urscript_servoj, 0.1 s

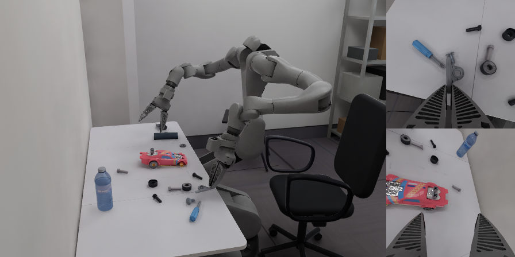R joints -47 -62 -47 -136 5 -49 44, 529 -43 184, 46 49 -74, 85 -1 52, 119. L joints 160 54 -55 -141 -118 41 57, 262 433 69, 35 14 -93, 36 -93 0, 9. Camera 485 1786 829, -10 -93 -34, -99 10 0
servoj([-0.8147, -1.0782, -0.8259, -2.3822, 0.0817, -0.8492, 0.7687]) # right
rq_move(3) # right
servoj([2.8011, 0.9404, -0.9677, -2.4588, -2.0550, 0.7109, 0.9888]) # left
rq_move(235) # left

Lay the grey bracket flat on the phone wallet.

servoj([-0.7973, -1.0786, -0.8433, -2.3772, 0.0563, -0.8402, 0.7881]) # right
rq_move(255) # left
